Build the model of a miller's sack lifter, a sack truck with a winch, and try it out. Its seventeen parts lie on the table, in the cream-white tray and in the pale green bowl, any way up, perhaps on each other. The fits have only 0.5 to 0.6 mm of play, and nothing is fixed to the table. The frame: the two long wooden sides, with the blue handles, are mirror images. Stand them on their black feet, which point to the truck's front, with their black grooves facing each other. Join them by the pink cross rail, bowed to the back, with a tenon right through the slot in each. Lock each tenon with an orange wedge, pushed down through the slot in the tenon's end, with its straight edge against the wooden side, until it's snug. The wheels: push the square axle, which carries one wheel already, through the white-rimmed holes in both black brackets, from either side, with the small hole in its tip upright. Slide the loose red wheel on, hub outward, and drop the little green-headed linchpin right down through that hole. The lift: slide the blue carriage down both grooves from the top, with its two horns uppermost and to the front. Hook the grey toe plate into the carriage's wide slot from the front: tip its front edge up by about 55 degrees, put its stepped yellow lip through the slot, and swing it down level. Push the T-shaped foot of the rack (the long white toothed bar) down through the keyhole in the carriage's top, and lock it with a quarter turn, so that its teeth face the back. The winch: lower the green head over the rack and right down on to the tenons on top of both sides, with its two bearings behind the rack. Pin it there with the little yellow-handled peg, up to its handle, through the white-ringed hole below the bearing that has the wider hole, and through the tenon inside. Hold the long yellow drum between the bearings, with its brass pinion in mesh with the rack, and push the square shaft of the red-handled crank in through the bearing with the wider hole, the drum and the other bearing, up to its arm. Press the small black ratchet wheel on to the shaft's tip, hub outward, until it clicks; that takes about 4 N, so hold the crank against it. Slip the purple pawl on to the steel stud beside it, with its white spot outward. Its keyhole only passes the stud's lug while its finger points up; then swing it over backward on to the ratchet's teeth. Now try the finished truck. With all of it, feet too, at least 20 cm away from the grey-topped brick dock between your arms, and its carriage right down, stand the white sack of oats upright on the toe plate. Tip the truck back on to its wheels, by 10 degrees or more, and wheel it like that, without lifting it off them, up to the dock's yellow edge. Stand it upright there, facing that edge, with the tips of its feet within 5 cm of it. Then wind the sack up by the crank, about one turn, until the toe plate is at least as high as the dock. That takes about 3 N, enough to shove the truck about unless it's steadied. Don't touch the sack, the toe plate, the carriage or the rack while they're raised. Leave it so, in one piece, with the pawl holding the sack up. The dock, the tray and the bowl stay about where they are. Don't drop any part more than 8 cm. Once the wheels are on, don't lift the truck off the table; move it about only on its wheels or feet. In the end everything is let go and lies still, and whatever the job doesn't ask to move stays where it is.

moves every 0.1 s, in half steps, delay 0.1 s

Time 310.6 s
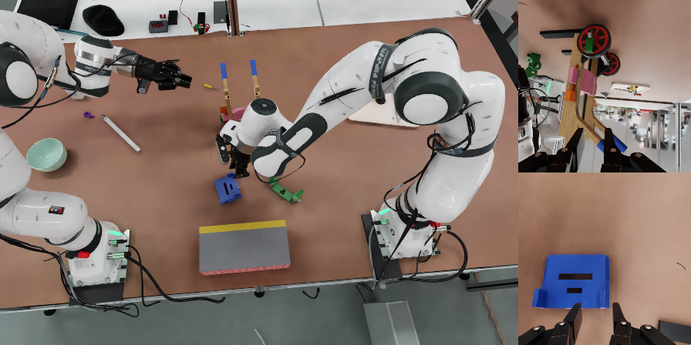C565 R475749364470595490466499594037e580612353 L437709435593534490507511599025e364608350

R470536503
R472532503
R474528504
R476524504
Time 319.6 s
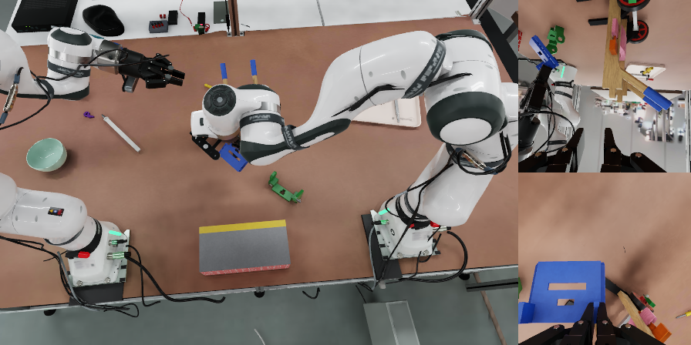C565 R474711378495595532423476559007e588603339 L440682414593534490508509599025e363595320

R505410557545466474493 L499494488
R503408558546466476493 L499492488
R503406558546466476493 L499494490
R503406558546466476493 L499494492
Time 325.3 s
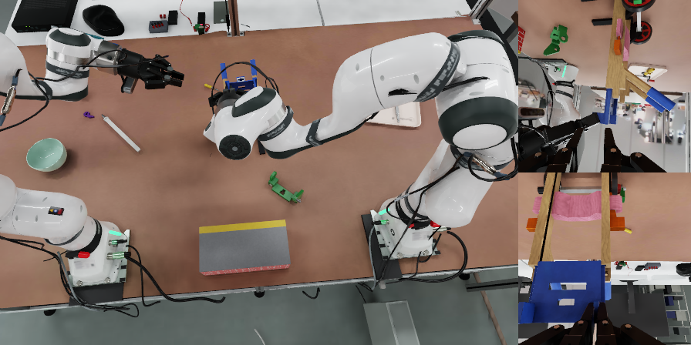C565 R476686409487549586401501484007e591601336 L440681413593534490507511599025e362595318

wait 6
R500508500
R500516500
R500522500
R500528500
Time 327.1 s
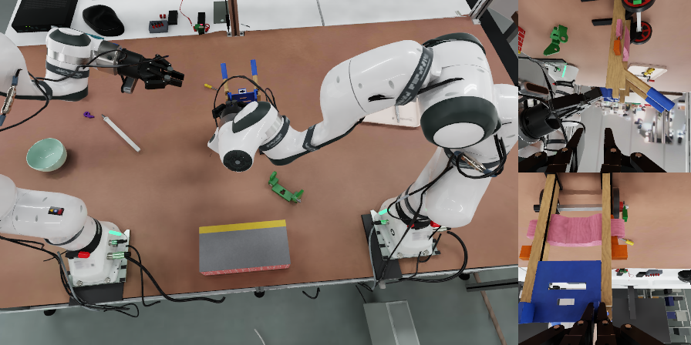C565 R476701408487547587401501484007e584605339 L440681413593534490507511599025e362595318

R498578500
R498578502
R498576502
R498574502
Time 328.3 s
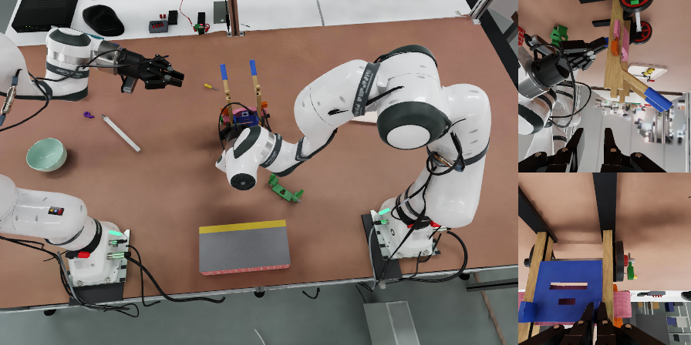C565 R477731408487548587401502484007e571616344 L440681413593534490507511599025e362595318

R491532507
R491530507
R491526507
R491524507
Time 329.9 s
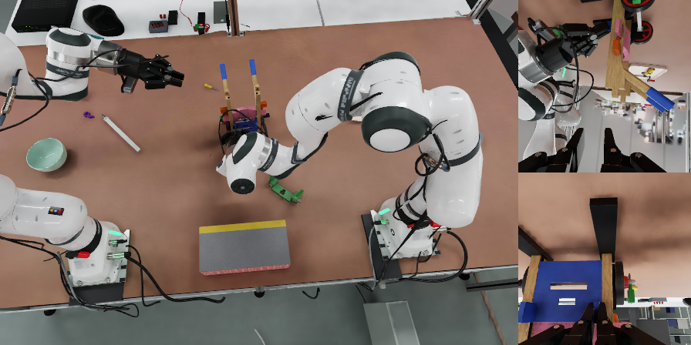C565 R476741409487548587401501484007e566621345 L440681412593534490507511599025e362595318

hold
hold
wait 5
R500506498
R500510498
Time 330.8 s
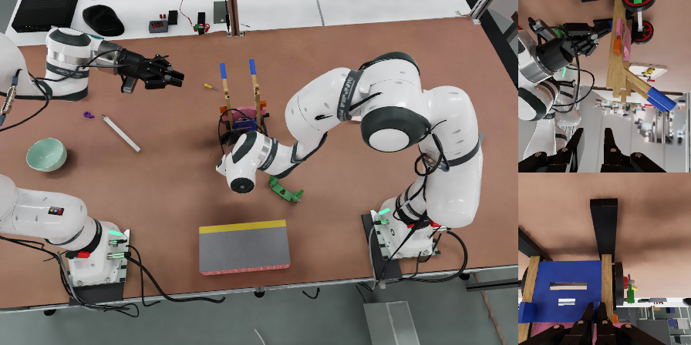C565 R476741409487548586401501484007e565621346 L440681412593534490507511599025e362595318

R500512498
R500512498
R502512498
R502512498
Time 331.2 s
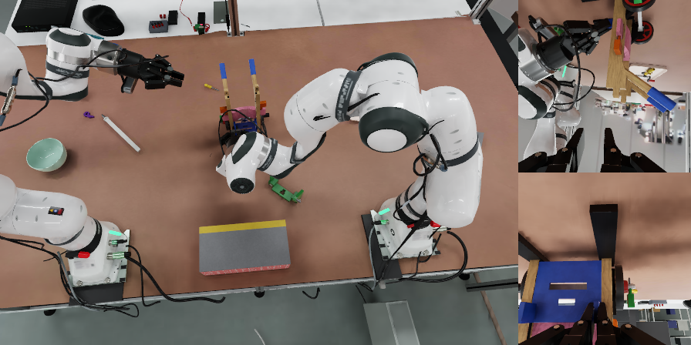C565 R476743409487549586401501484007e565622346 L440681412593534490507511599025e362595318

R502508498
R502506498
R502506498
R502506498
R502506498
R502506498
R502506498
R502506498
R502502498
R502500500
R502500500500500500514
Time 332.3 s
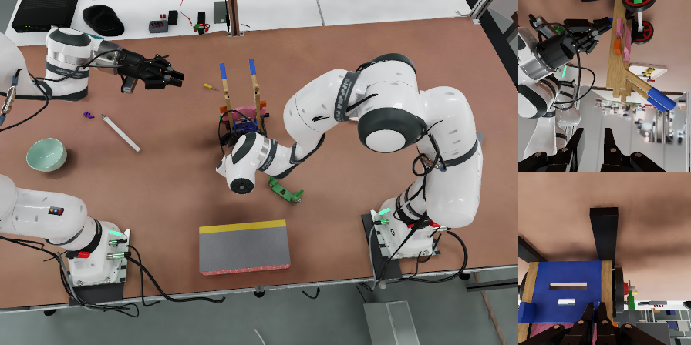C565 R476743409487549586401501484007e564622346 L440681412593534490507511599025e362595318

R502500500500500500508
R502500500500500500508
hold
R500494502
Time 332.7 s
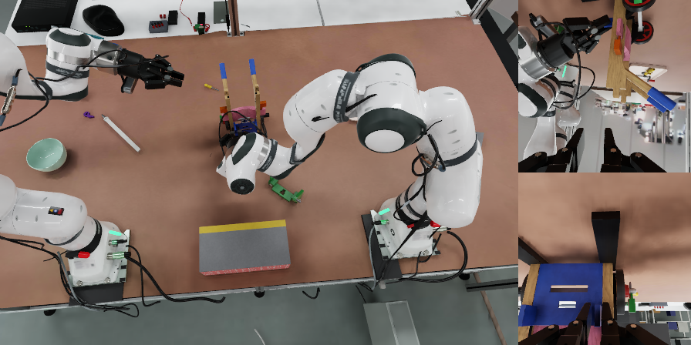C565 R476744409487549586401502484015e564623346 L440681412593534490507511599025e362595318

R498490502
R498490502
R500492500
R502494500
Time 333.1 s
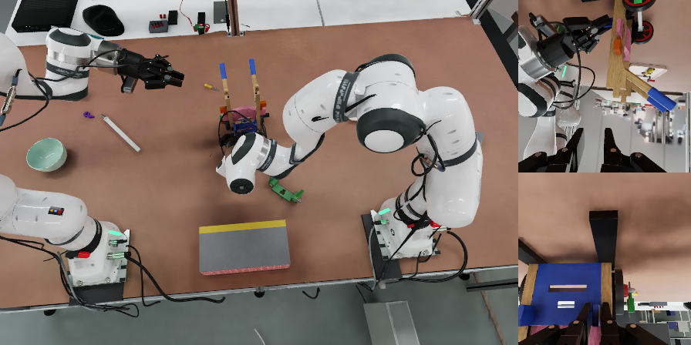C565 R476744409487549586401502484015e564623346 L440681412593534490507511599025e362595318

R504494500
R504494500
R504494500
R504494500
R504494500
R505488486
R508480473
R512470455
R517464441
R536456431500512500540
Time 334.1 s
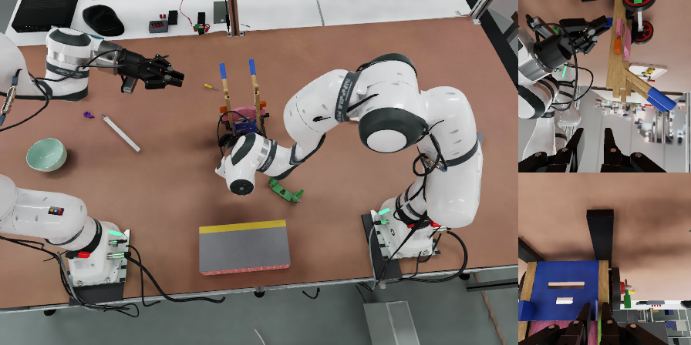C565 R475742407486549586401501483015e565622345 L440681412593534490507511599025e362595318

R555452423500522500540
R592456436498538502540
R625464451498550504540
R649474473498558504540
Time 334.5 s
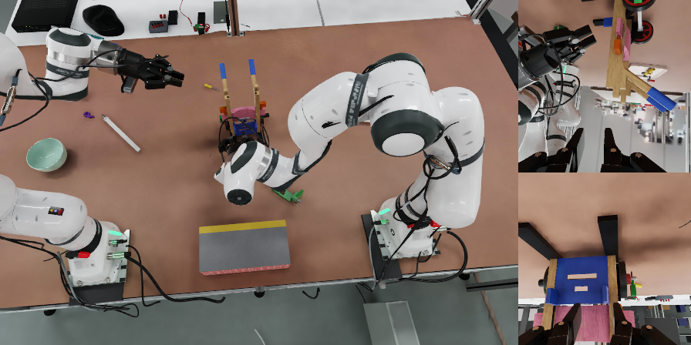C565 R481736398494549587400499494045e568617341 L440681412593534490507511599025e362595318

R658480486498560504537
R659486492498560504525
R659490494496560504514
R659492498496560504500
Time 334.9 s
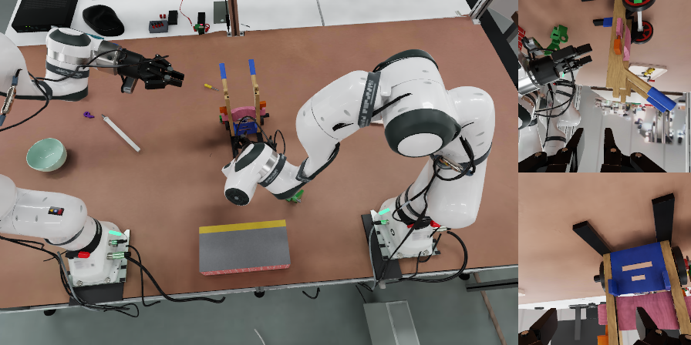C565 R501734397518549585403495523087e572613339 L440681412593534490507511599025e362595318

R660492502496562504500
R660492504495562506500
R658494504495562506500
R658494502495562506500
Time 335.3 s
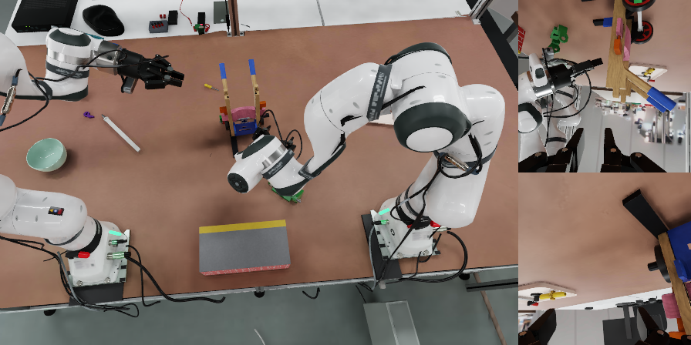C565 R522733399541551576414493551088e576610340 L440681412593534490507511599025e362595318

R657494500495562506500
R657494498495562506500
R655494498497562506500
R655494496497562506500
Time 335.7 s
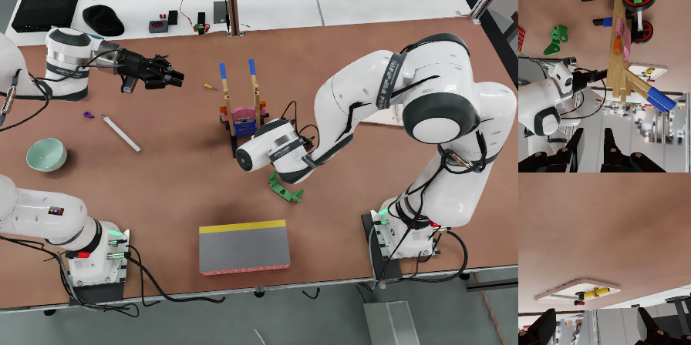C565 R544733402560552561434490574088e581608343 L440681412593534490507511599025e362595318

R653496496495562506500
R651496493495562506500
R649498493495562506500
R645498493495562508500
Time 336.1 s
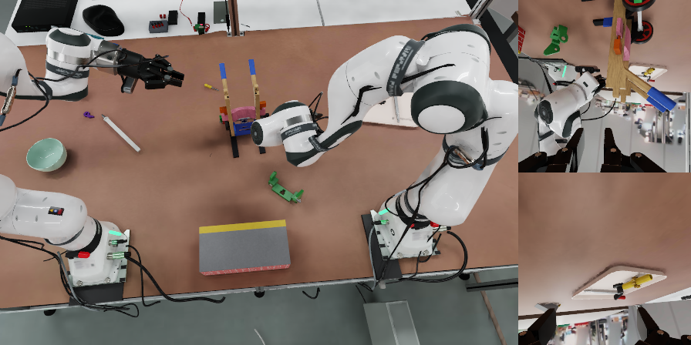C565 R566733405574554540459488590088e587605346 L440681412593534490507511599025e362595318

R643500491495562508500
R639502490497562510500
R637504490497562510500
R633508492497562512500
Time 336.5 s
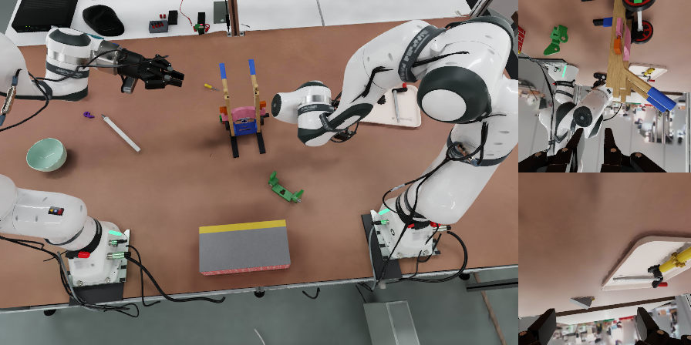C565 R589733408582554517488487598088e593603350 L440681412593534490507511599025e362595318

R631510492497562514500
R629510494499562514500
R627510493499562514500
R623512493499562514500
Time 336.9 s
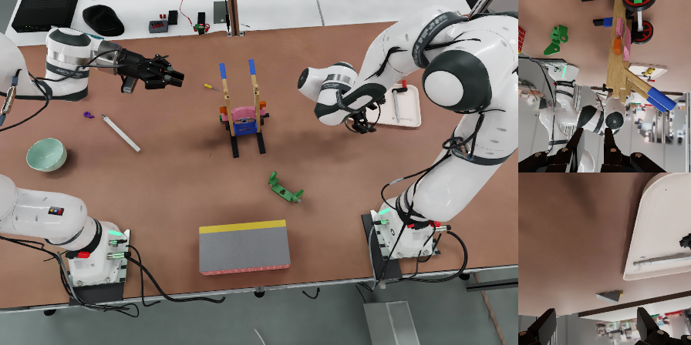C565 R611733411582556492519487597088e600602354 L440681412593534490507511599025e362595318

R619512495499562514500
R617514496499562514500
R616514502499562514500
R614516510499560516500
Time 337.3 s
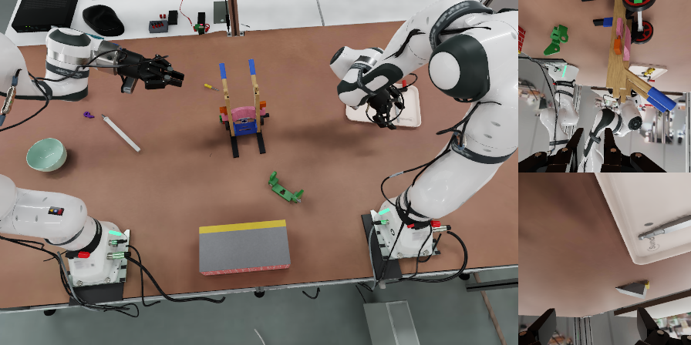C565 R633734411574559468548486586088e607602358 L440681412593534490507511599025e362595318

R613520518497560516500
R614526524497560514500
R616530528497560512500
R620536531497558512500
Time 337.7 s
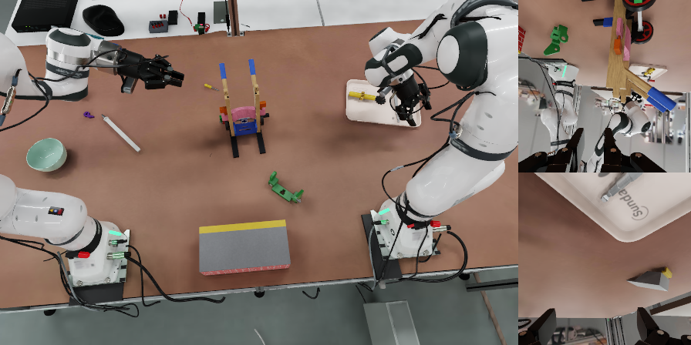C565 R653734411558564449573488567088e614603363 L440681412593534490507511599025e362595318

R622538533497558512500
R623538535497558512500
R623536537497558512500
R625536535495558512500
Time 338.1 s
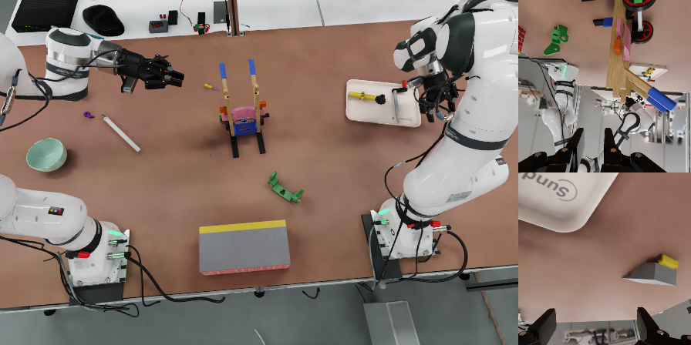C565 R674737414537567435590490542088e620610374 L440681412593534490507511599025e362595318

R625536535495558514500
R628540534497556514500
R628544532497556514500
R618554523499554514500
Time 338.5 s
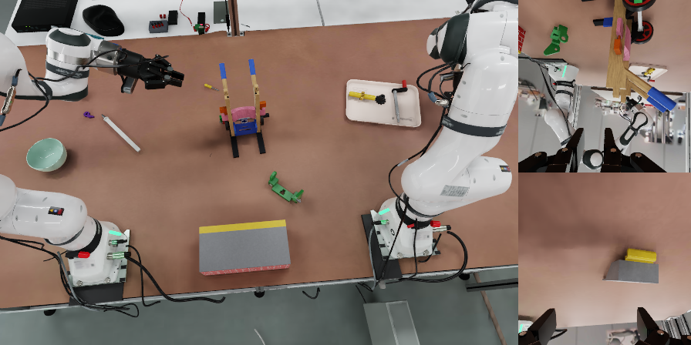C565 R695740415513568428599493512088e631620386 L440681412593534490507511599025e362595318

R609564514499550516500
R568568500499534514500
R529568491499520512500
R496552498499508510500
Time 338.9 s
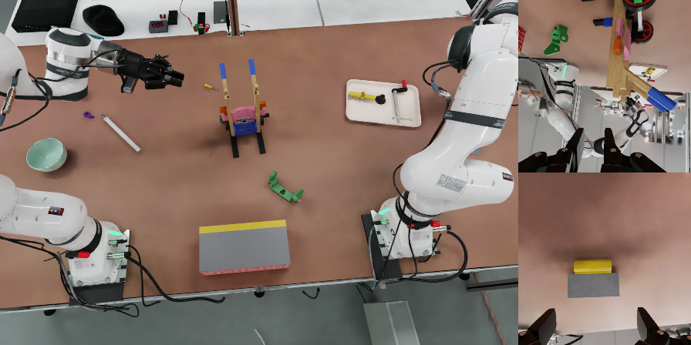C565 R712746413492569428599497486088e645633393 L440681412593534490507511599025e362595318

R479530510499502508500
R478516522501500506500
R482510522503500506500
R482510520503500506500
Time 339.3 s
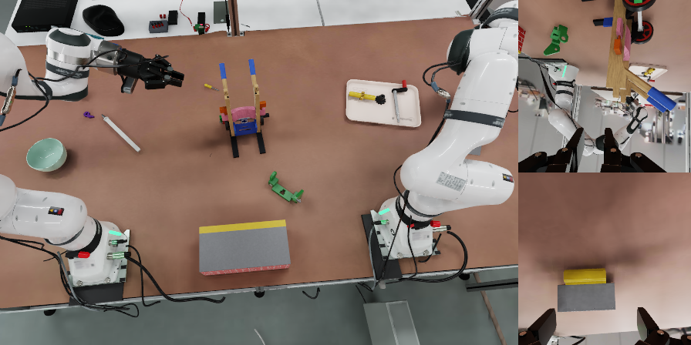C565 R713750411490567427599497484088e647637394 L440681412593534490507511599025e362595318

R484510519503502506500
R489508513501500506500
R495506508
R500504502
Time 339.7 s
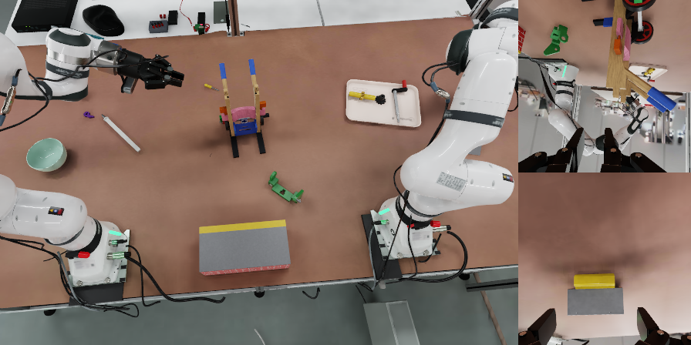C565 R711751413488569428599500483088e646637395 L440681412593534490507511599025e362595318

R502504498
hold
hold
hold
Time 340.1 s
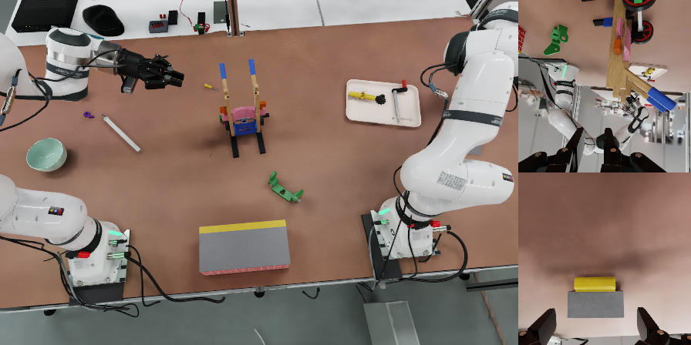C565 R711752413488568428599500484088e646639396 L440681412593534490507511599025e362595318

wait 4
R495506491
R493514483
R490520475
R489526467
R492524473
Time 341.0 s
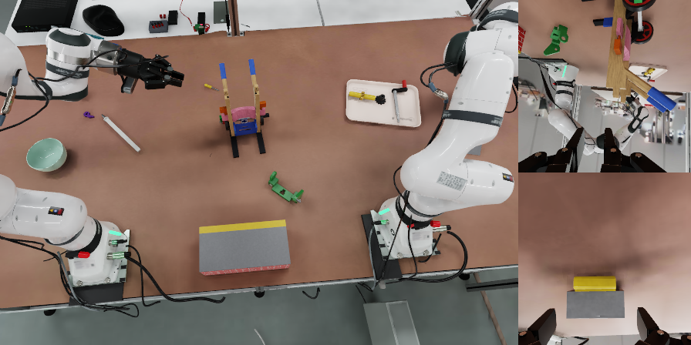C565 R710753412487567427599501484088e646639396 L440681412593534490507511599025e362595318

R492524475
R494522479506498497500
R494520481506498497500
R493516483506498499500
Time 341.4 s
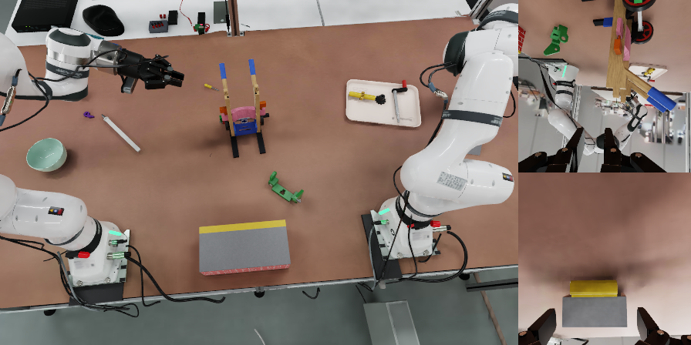C565 R710756409487567427599501484088e646639396 L440681412593534490507511599025e362595318

R491512483
R491512483
R491514483
R491512485
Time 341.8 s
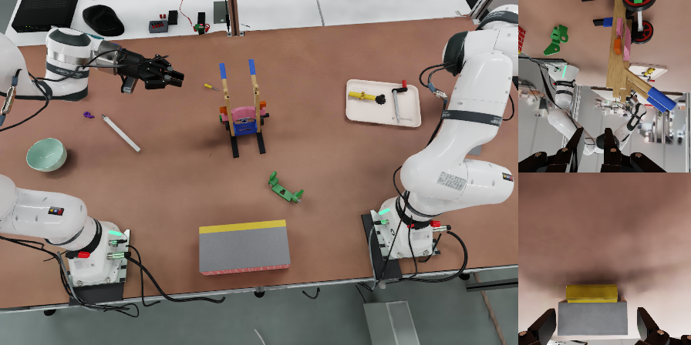C565 R710758407488567427599500484088e645639396 L440681412593534490507511599025e362595318

R491508487
R493504491
R492502495506500499500
R492502495506500499500
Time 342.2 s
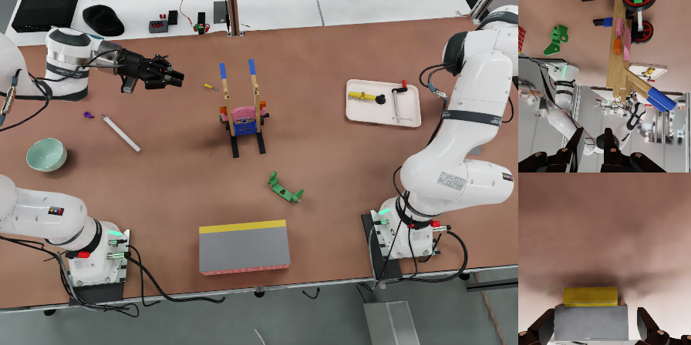C565 R710759405488567427599500484088e645639396 L440681412593534490507511599025e362595318

R492502497506500499500
R492500495
R492496495
R494496497
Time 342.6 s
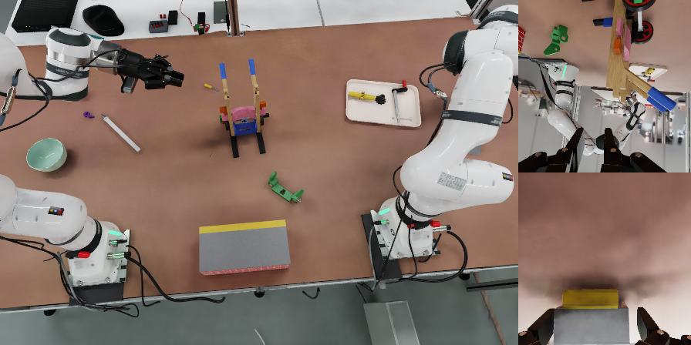C565 R709759405488568428599500484088e645638396 L440681412593534490507511599025e362595318

R496496500
hold
hold
R502504502
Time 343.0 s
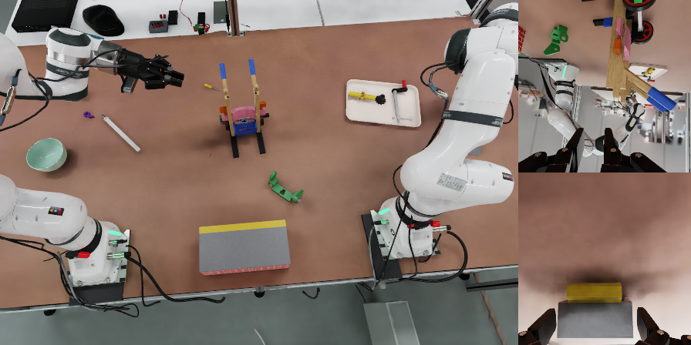C565 R709758405488569429599501484088e645636395 L440681412593534490507511599025e362595318

R502504502
R502504502
R502504502
R502504502
R502504502
R502504502
R504504500
R504504500
R504502500
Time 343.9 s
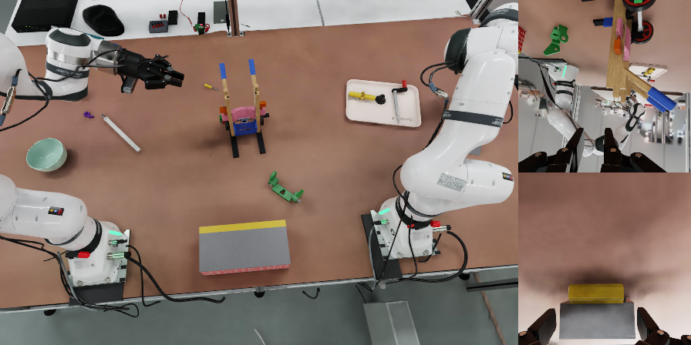C565 R708759405488569429599501484088e645636395 L440681412593534490507511599025e362595318

R506502501
R506502501
R506502501
R506502501
R506502501
R504500500500500500460
R504500500500500500460
R504498500500500500460
R502498500500500500460
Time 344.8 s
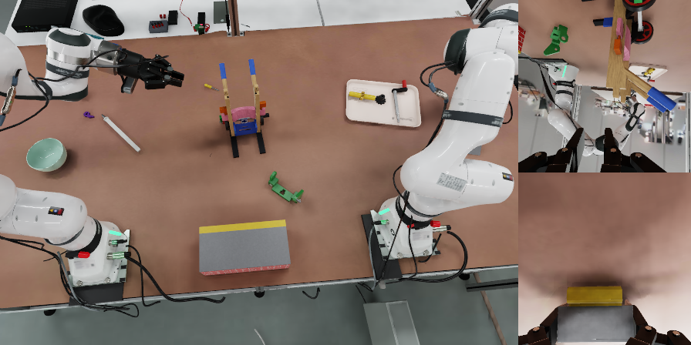C565 R709759405488569429599500484072e645637395 L440681412593534490507511599025e362595318

R500498498500500500460
R498498498500500500460
R498498498500498500460
hold
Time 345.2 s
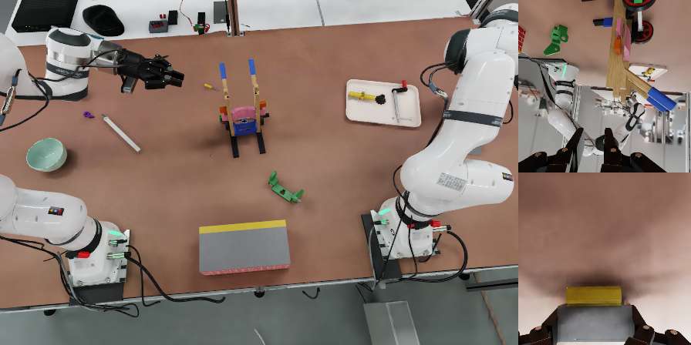C565 R709759405488569429599500484071e645637395 L440681412593534490507511599025e362595318

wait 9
R498490498
R498480498
R498464498
R498446500
R496436498
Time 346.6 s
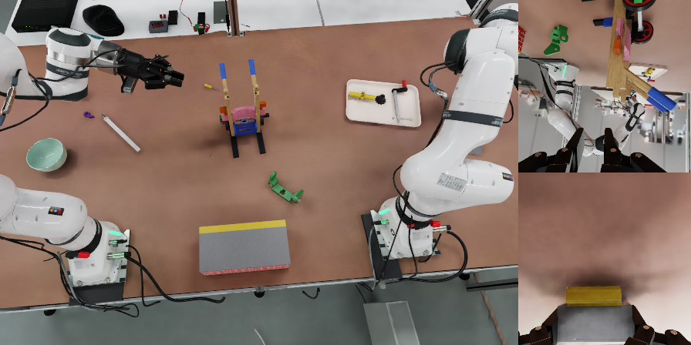C565 R710758405490569428599499485071e644636395 L440681412593534490507511599025e362595318

R492430495
R491444493
R489460491
R491474489
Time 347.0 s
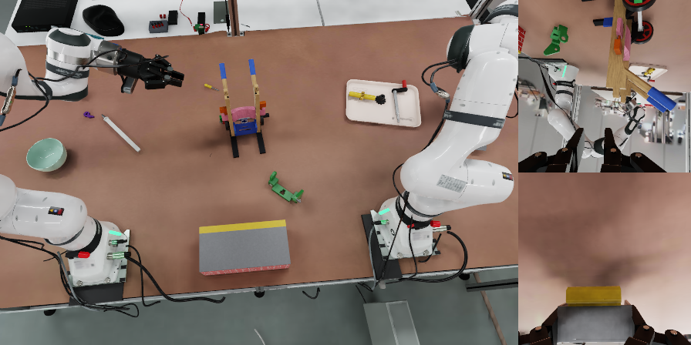C565 R710752406490570429599499485071e644632393 L440681412593534490507511599025e362595318

R493482489
R493484489
R495484491
R497484494
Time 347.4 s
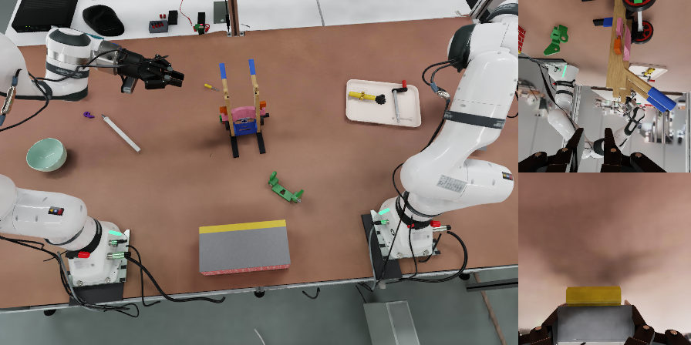C565 R709751406490569429599499485071e643631392 L440681412593534490507511599025e362595318

R496488498
R498492500
R498496500
hold
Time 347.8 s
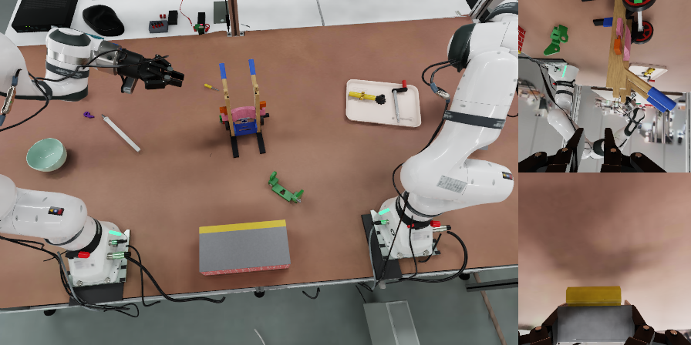C565 R709749405489569428599500485071e643631392 L440681412593534490507511599025e362595318

hold
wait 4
R467488505507500511490
R433476506514498519490
R393458510521498530490
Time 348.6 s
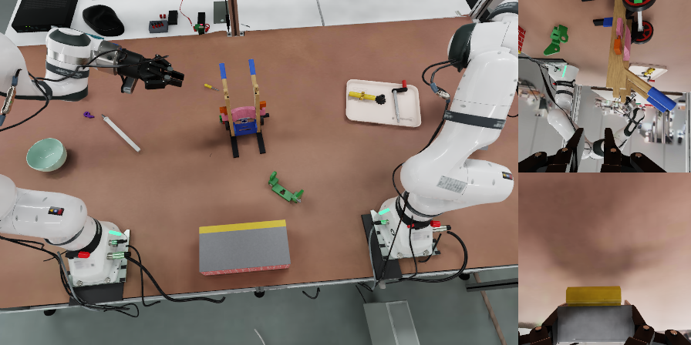C565 R708748405488569429599502486071e642629391 L440681412593534490507511599025e362595318

R360446514529498537490
R344438514530498541490
R338436514532498543490
R340438512532498545490
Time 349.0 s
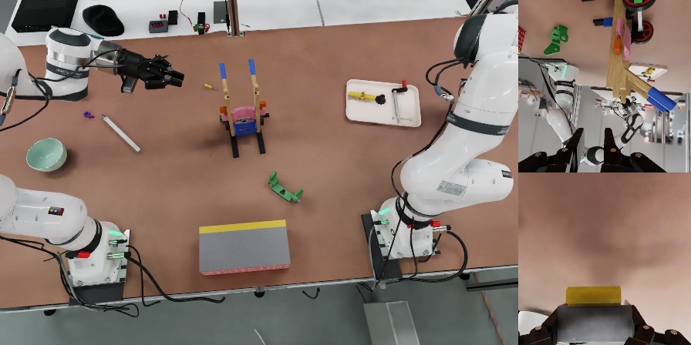C565 R691741406479573435598520490071e639619383 L440681412593534490507511599025e362595318

R342440512532498545490
R346440510532498545490
R348440513530498543490
R350438515530498543490
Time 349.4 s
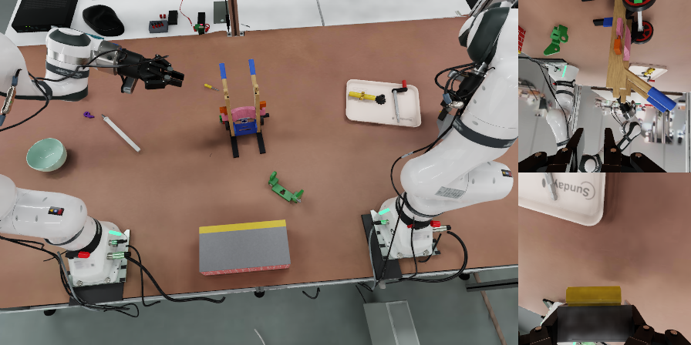C565 R669732407464575445591542498071e635608371 L440681412593534490507511599025e362595318

R352436517528498541490
R352436517528498541490
R354434517528498541490
R354434517528498541490
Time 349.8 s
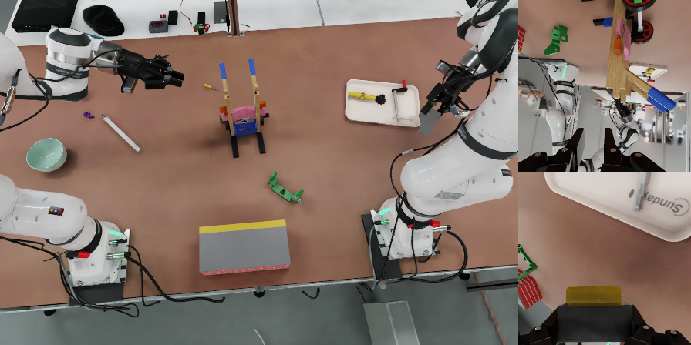C565 R647724408450572453580560507071e633602360 L440681412593534490507511599025e362595318

R356434517528498541490
R358432517526498541490
R358432519526498541490
R358430519526500541490
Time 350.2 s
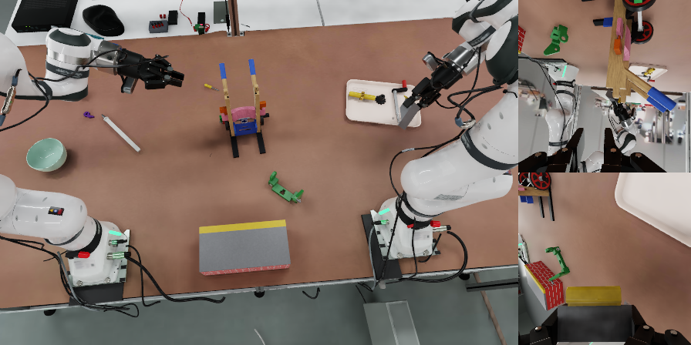C565 R625715409437566459565574518071e631598350 L440681412593534490507511599025e362595318

R360430522524500540490
R360430520524500540490
R362430520524500540490
R362430522523500538490
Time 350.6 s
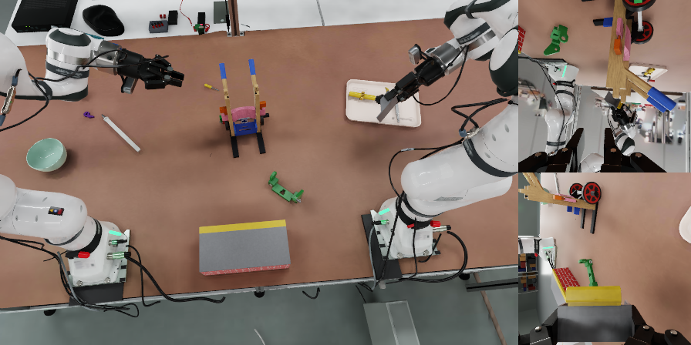C565 R604706411425555464547583529071e629596344 L440681412593534490507511599025e362595318

R362430522523500538490
R362428522521502538490
R362428522521502538490
R363428522521504538490
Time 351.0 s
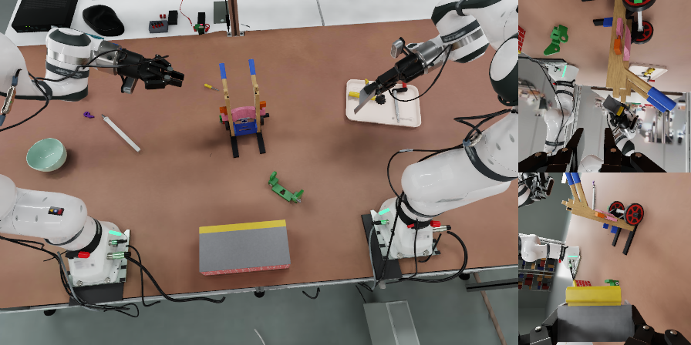C565 R582697412416543468530587539071e627595341 L440681412593534490507511599025e362595318

R365428522521504538490
R365428522519504538490
R365428524519504538490
R365428526517504538490
